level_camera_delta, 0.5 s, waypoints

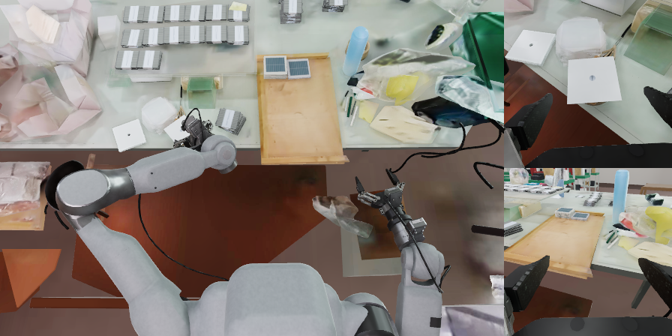R 362 1016 359, -24 29 93, 97 -2 26, 100. L -238 1070 531, -45 71 53, 76 0 65, 100. Camera 1182, -1 94 35, 100 1 0

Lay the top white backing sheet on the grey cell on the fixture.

L502495495501501501501
